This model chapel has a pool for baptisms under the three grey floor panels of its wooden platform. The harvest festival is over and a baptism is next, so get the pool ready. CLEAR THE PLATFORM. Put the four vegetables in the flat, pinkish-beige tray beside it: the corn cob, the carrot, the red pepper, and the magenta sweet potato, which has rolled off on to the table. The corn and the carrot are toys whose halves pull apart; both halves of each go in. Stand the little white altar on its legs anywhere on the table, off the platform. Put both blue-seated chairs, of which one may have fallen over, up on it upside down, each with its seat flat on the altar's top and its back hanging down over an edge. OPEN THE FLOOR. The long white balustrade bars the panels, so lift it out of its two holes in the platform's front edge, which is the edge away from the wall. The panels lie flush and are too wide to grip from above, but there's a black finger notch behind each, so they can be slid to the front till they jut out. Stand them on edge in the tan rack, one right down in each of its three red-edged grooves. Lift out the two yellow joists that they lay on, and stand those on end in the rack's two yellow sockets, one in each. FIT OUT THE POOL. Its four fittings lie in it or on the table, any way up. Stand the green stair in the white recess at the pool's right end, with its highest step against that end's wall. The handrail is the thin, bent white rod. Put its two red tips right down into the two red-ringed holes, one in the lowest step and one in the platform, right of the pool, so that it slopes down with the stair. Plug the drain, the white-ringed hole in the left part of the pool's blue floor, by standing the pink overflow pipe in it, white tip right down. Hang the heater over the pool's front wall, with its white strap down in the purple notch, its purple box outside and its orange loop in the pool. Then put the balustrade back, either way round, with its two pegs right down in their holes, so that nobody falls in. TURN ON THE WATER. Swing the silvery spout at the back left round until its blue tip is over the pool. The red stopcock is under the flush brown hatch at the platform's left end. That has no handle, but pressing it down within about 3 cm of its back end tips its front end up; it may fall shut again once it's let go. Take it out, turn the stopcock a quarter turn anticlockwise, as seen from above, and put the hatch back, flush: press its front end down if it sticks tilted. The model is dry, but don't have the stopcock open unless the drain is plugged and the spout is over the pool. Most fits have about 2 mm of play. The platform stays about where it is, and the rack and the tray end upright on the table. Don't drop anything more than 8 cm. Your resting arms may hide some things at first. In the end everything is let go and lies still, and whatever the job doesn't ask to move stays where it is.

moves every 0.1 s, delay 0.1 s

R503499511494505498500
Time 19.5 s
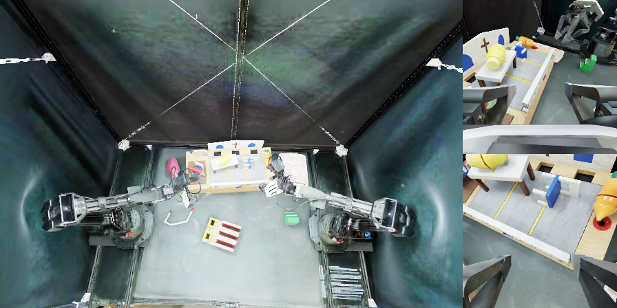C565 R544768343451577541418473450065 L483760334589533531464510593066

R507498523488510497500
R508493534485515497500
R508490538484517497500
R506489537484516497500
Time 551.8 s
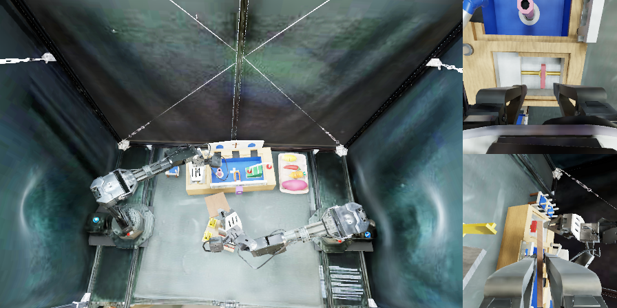C565 R495750304446553566515583446006 L469780355503600499491501600035

L500520495
L500519495
L500518495
L499519495
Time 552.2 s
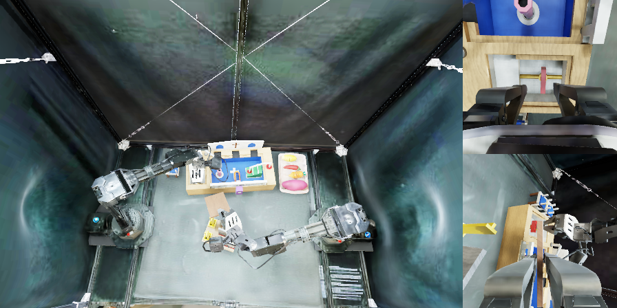C565 R495750304446553566515583446006 L469784356503600499491501600035

L499519495
L499519495
L499518495
L499517495
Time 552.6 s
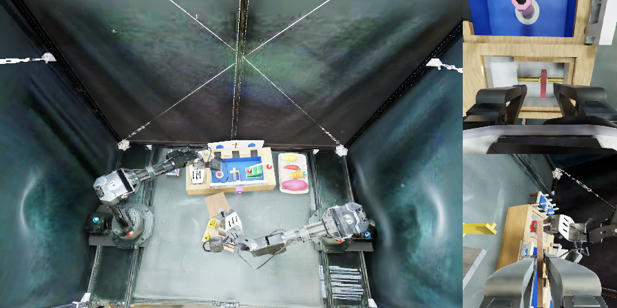C565 R495750304446553566515583446006 L470787356503600499491501600035

L499513494
L499511494
L499510494
L499510494
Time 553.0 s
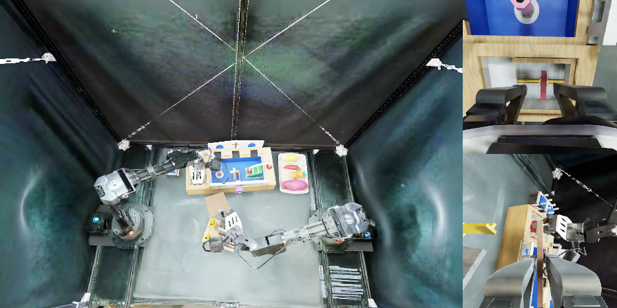C565 R495750304446553566515583446006 L470788355503600499491501600035

L499510494
L499510494
L499509494
L499507496
L499504498
L500503499
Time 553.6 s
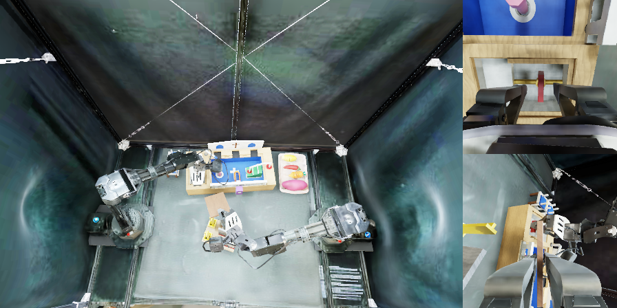C565 R495750304446553566515583446006 L469790354502600498492502600035

L500503499
L499503499
L500502499
L499502498
L499502498
L499503498
L500502499
L499502499
L500502499
L500502499
L500502499499500500465
L500502499499500500465
L500502499500500500478
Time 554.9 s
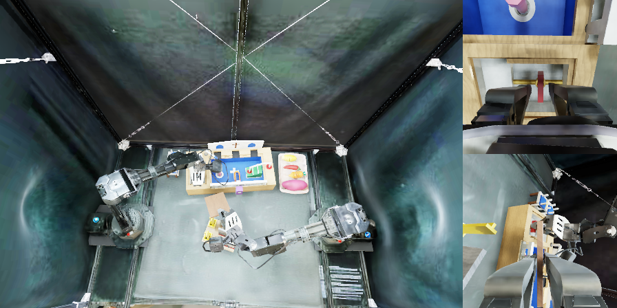C565 R495750304446553566515583446006 L469790354502600498492502600015

L499502500500500500494
L499502499500500500494
L499501500500500500494
L500502499499486500494
L499502500499472500494
L499501500499458500494
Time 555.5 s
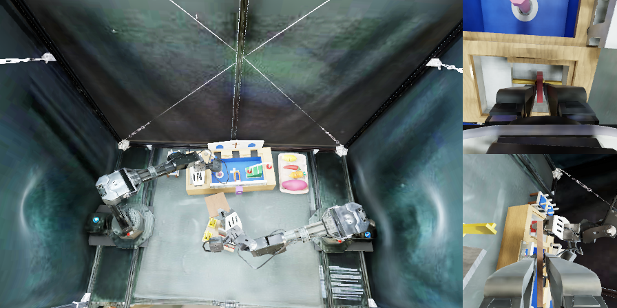C565 R495750304446553566515583446006 L469790354502600498482502598008

L499502499498450500494
L500502499498445500494
L500502500498444500494
L500502499497444500494
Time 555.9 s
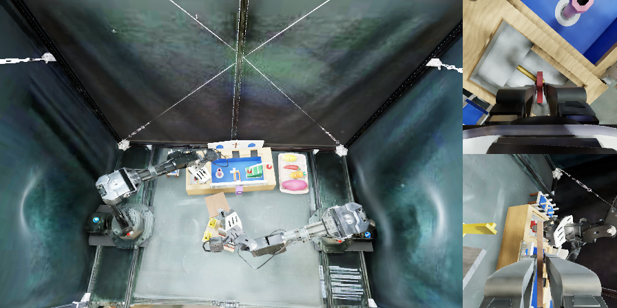C565 R495750304446553566515583446006 L469790355503600501427502568008

L500502499497444500494
L500502499498447500494
L500502499498451500494
L499502499498470500494
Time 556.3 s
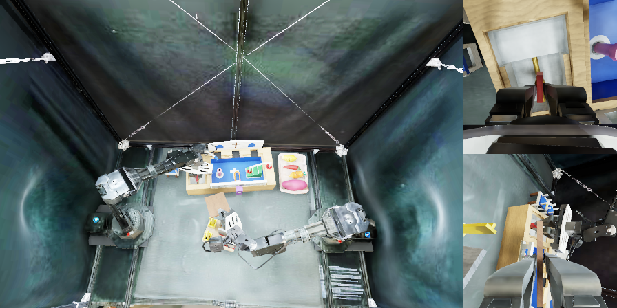C565 R495750304446553566515583446006 L468790355502600502400502505008

L500502499499488500494
L500502499499496500493
L500502499499496500493
L500502499499496499493
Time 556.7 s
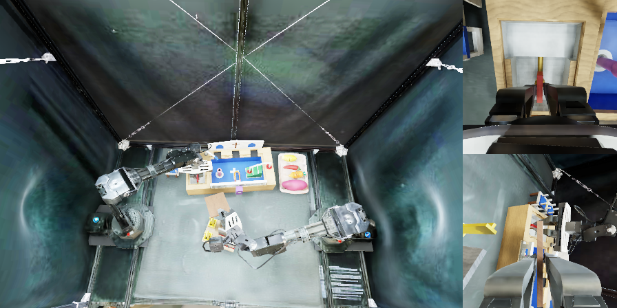C565 R495750304446553566515583446006 L468790355502600502400502490008

L500502499499496499493
L500502498499496500493
L500502499499496500493
L500502499499497500493
L500502499499497500493
L500502499499496500493
L500502499499496500493
L500502499499497500493
L500502499499497500493
L500502499499496500493
L500502499499496500519
L500502499499497500519
L500502499499498500515
L499502499
L499502500
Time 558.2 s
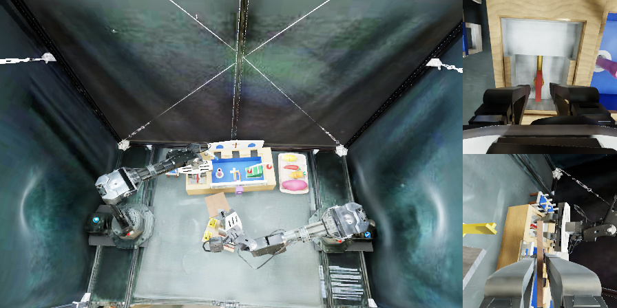C565 R495750304446553566515583446006 L468790354502600501401503488025

L499502500
L499502500
L498487500
L498472500
L500465501
R493502513500500497496 L489468505502496498500
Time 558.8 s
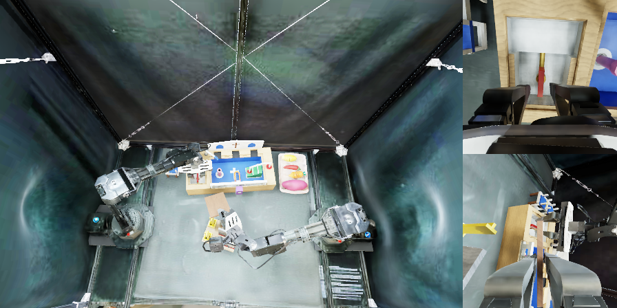C565 R495750304446553566515583446006 L468786354501600500401501487026

R485505525501501495496 L476476508502492499500
R479505537501502494496 L467479511501488499500
R484502531500502497496 L472488509500491500500
R484502529500502497496 L470492508500490500500
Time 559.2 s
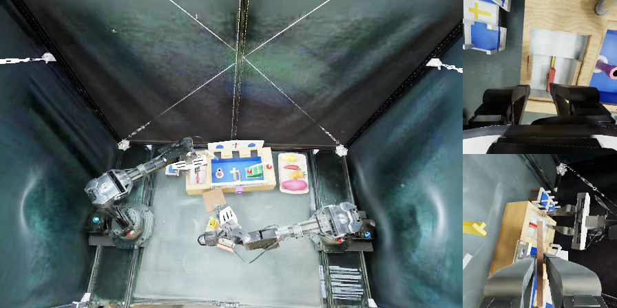C565 R491752311450555567521582447006 L461779356502600501402502479026

R481502529501501496496 L465495507500489500500
R478503535501501495496 L458494509501487500500
R484501530500502497496 L468496508501490500500
R484500531500502497496 L468496507500490500500
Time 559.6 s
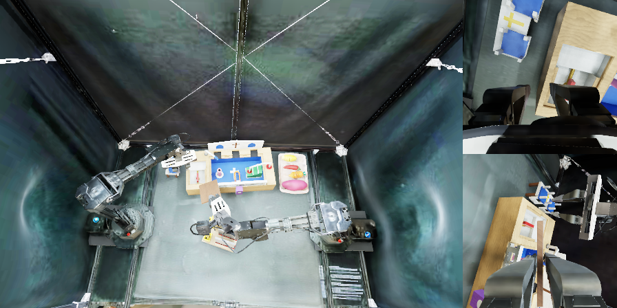C565 R485755321455558568526581448006 L450777358502600502406502467026

R481500531501501496496 L464497508500489500500
R479501536501502495496 L457496510500486500500
R485500530500502497496 L468497507500490500500
R485500531500502497496 L468498506500490501500
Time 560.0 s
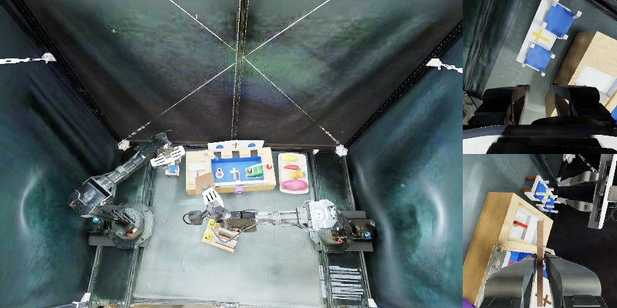C565 R479757331459560569531580448006 L438775361502600502411503455026

R482501531501501496496 L464498506499490501500
R480501537501502495496 L457497509500487500500
R486498530500502497496 L467498507500490500500
R489504527500502499496 L483499503500495500500
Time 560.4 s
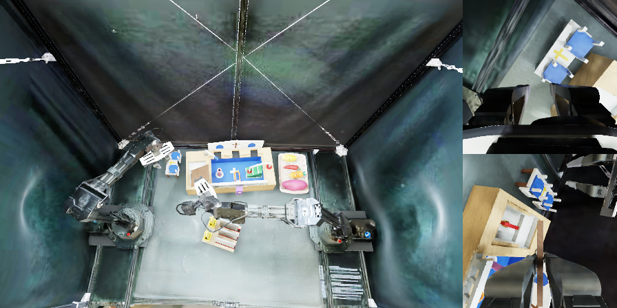C565 R473760341464562570536578449006 L427774363502600503418503443026

R489509523500501499496 L495500499
R490510519 L498501498
R493509514 L498501498
R496509511 L498501498
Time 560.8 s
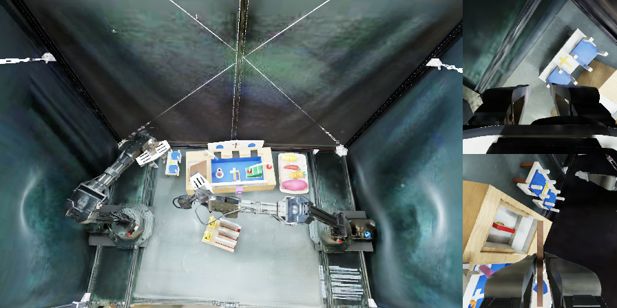C565 R469765347467563570538577448006 L425774364502600503419503441026

R497508508 L498501499
R499504506
R500505506
R501506507
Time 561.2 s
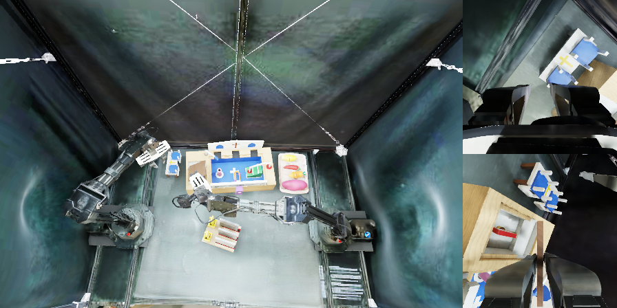C565 R468768348466563570537577448006 L424774364502600503419503441026

R501508507
R501507506
R501507507
R500506506
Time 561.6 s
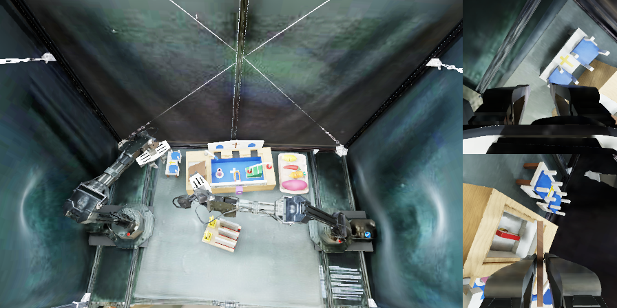C565 R468771348466563570537577448006 L424774364502600503419503442026

R501504507
R502501506
R502498506
R502497506
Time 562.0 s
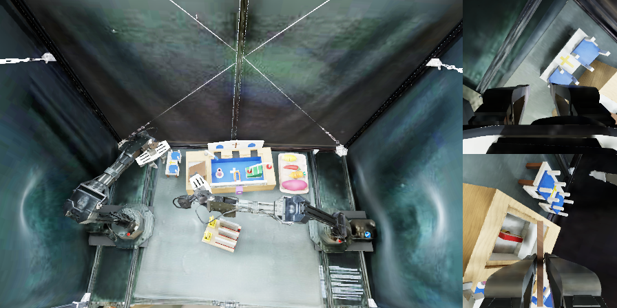C565 R468773349466563570537577448006 L424774364502600503419503441026

R501497505
R501497505
R501497505
R501497505
R501496505
R501497505
R501498503
R500498500
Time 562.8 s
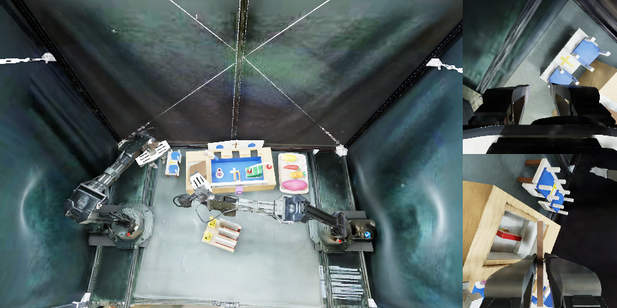C565 R468773350467563570537577448006 L424774364502600503419503441026

R500497499
R500497499
R500497499
R500497499
R500497499
R500497499
R500497499
R500496499
R500496499
R497497500
R494498500
R492500501
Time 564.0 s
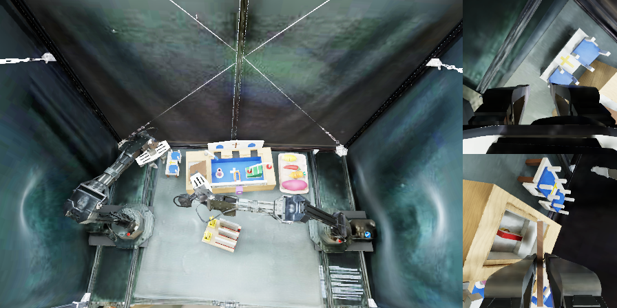C565 R468773350467563570537577448006 L424774364502600503419503442026

R491504501
R494507502500505506496
R497507503499509513496
R498509502500511516496
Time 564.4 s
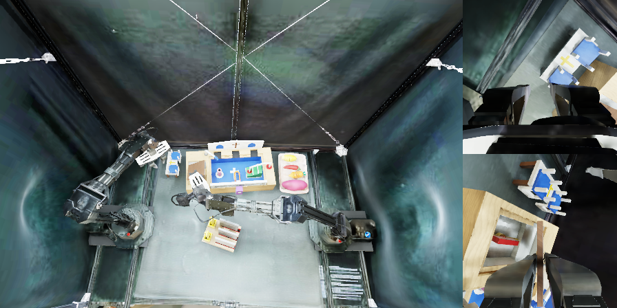C565 R466773351466561571530579446006 L424774364502600503419503442026

R499511501501510517496
R500511500502508514496
R499510497503505511496
R499505498503503506496
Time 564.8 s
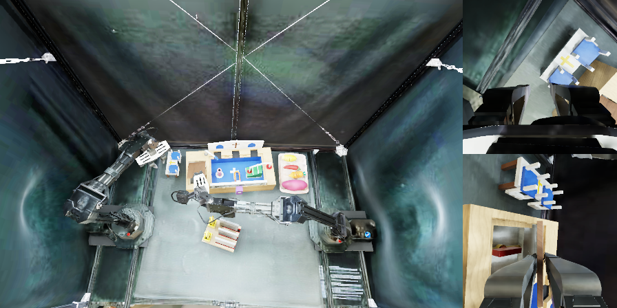C565 R466777353464554576506583444006 L424774364502600503419503442026

R499504497504501503496
R499506497505500501496
R499509497504499499496
R499510499503499499496
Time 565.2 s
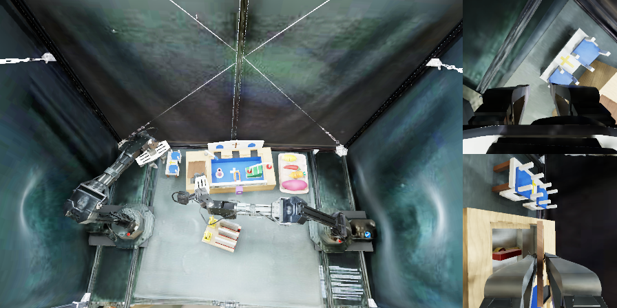C565 R466778353463549579501585448006 L424774364502600503419503442026

R500512501503500499496
R500512501
R500511502
R500511502
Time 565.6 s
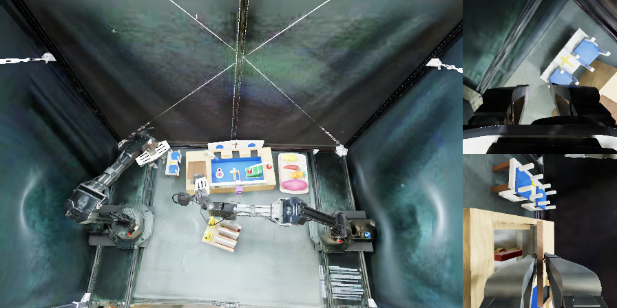C565 R466778353463546581500587451006 L424774364502600503419503442026

R500511502
R500511502
R500511502
R500511502
R500511502
R500510502
R500508502
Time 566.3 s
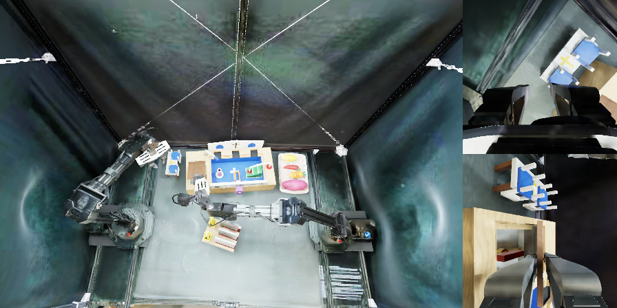C565 R466780353463546581502587451006 L424774364502600503419503442026

R501501502
R501500502
R501500502
hold
R501500502
R501500502
R501500502
R501500502
R501500502
hold
R500500502
hold
R500500501500500500515
R500500502500500500515
R500500501500500500511
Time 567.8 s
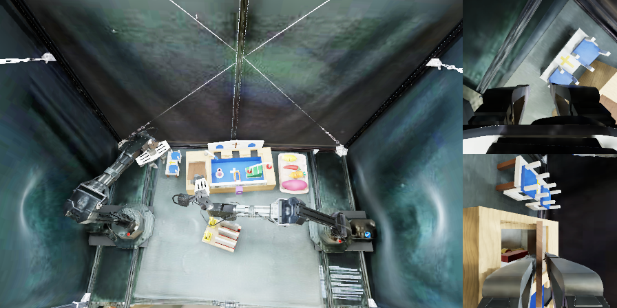C565 R466781353464546581502587451012 L424774364502600503419503442026

R499499498
R498500494
R498500494
R498500494
R502491487 L515499498500500500494
R505482479 L529498495499501500494
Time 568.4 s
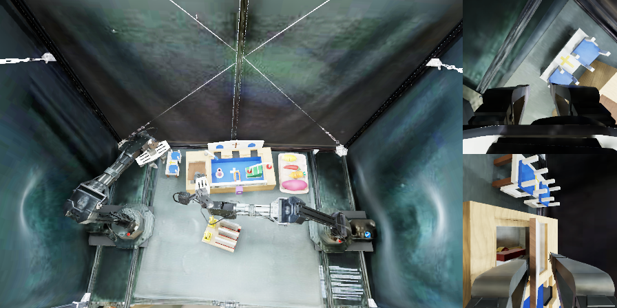C565 R467781355464547581501587451019 L424774363501600503419503441025

R508470472 L541497493
R506457469500498502500 L545497493500502500492
R505453470500498502500 L546498494500501500493
R506453473 L545497494
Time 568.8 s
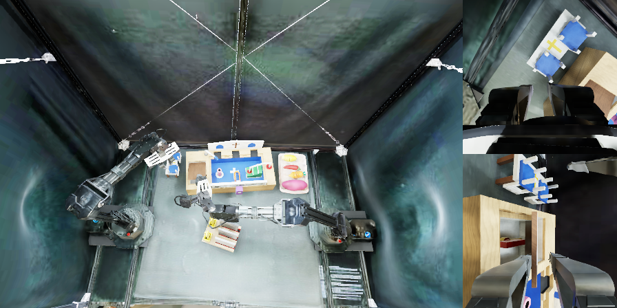C565 R470776350466547581503587451019 L436773361501600502419502441016

R515458473497497500500 L545498494499502500494
R524463471493496498500 L545497494500502500494
R528467470491495496500 L544498494
R531474468490495495500 L545496494500501500493
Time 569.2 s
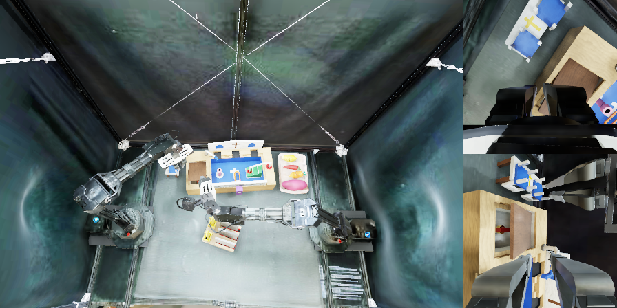C565 R476766343466552578506584447019 L451773359501600502418502442007

R533479467490495494500 L545497494500501500494
R534482466489495494500 L545496493
R522487474492495497500 L530497495
R522488475492495497500 L516498497
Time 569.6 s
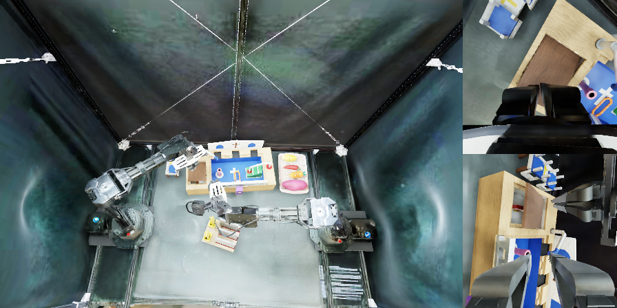C565 R487761335468563570513577437019 L465772357501600502418502443000

R527489473491495495500 L506499500
R533487468490495494500 L504499501
R522489474493496496500 L503499501
R523490473493495496500 L503499500
